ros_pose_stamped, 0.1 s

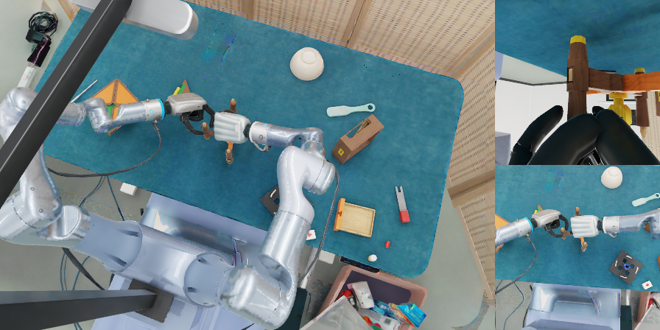R 422 8 118, 16 6 -98, -32 95 0, 15, tips -19 92 112, -40 105 142, -39 76 93, -50 75 74, -64 75 60. L 397 78 113, -40 -75 -52, 89 -46 -2, 28, tips 11 94 121, 34 115 148, 30 72 85, 43 78 70, 57 75 56. Camera 7 -193 1224, 28 10 -95, 34 -94 0
right_pose: {position: {x: 0.4220, y: 0.0084, z: 0.1175}, orientation: {x: -0.162, y: 0.983, z: 0.015, w: 0.086}}
right_gripper: {position: 0.0146}
right_thumb: {thumb_x: -0.0189, thumb_y: 0.0921, thumb_z: 0.1121}
right_index: {index_x: -0.0401, index_y: 0.1051, index_z: 0.1420}
right_middle: {middle_x: -0.0390, middle_y: 0.0758, middle_z: 0.0925}
right_ring: {ring_x: -0.0504, ring_y: 0.0753, ring_z: 0.0737}
right_little: {little_x: -0.0641, little_y: 0.0749, little_z: 0.0596}
left_pose: {position: {x: 0.3973, y: 0.0785, z: 0.1128}, orientation: {x: 0.742, y: 0.458, z: -0.423, w: 0.247}}
left_gripper: {position: 0.0284}
left_thumb: {thumb_x: 0.0111, thumb_y: 0.0940, thumb_z: 0.1209}
left_index: {index_x: 0.0339, index_y: 0.1149, index_z: 0.1485}
left_middle: {middle_x: 0.0297, middle_y: 0.0716, middle_z: 0.0852}
left_ring: {ring_x: 0.0426, ring_y: 0.0785, ring_z: 0.0698}
left_little: {little_x: 0.0565, little_y: 0.0749, little_z: 0.0563}

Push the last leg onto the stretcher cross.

right_pose: {position: {x: 0.4218, y: 0.0082, z: 0.1174}, orientation: {x: -0.162, y: 0.983, z: 0.015, w: 0.086}}
right_gripper: {position: 0.0000}
right_thumb: {thumb_x: -0.0190, thumb_y: 0.0921, thumb_z: 0.1122}
right_index: {index_x: -0.0401, index_y: 0.1049, index_z: 0.1419}
left_pose: {position: {x: 0.3972, y: 0.0785, z: 0.1127}, orientation: {x: 0.742, y: 0.458, z: -0.423, w: 0.247}}
left_gripper: {position: 0.0344}
left_thumb: {thumb_x: 0.0109, thumb_y: 0.0944, thumb_z: 0.1201}
left_index: {index_x: 0.0339, index_y: 0.1148, index_z: 0.1484}
left_ring: {ring_x: 0.0425, ring_y: 0.0785, ring_z: 0.0697}
